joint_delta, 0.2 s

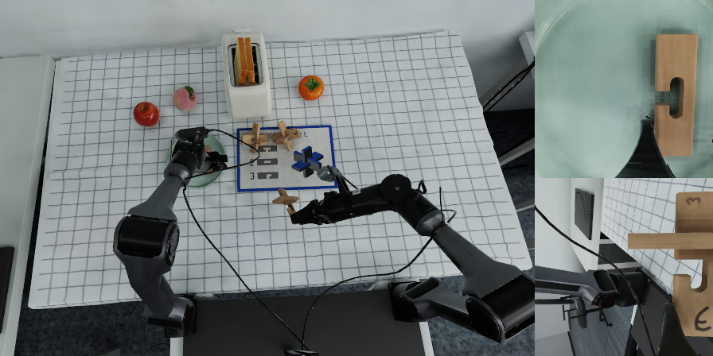R joints 23 80 -47 71 61 -26, 192 -16 207, -8 87 -49, 17 -47 -86, 28. L joints -11 110 -69 4 38 -19, 401 230 33, 23 1 -97, 8 -100 1, 45. Camera 42 58 974, 31 -1 -95, -6 -100 -1

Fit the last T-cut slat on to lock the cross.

R500500500500500500472 L500510517501479495501
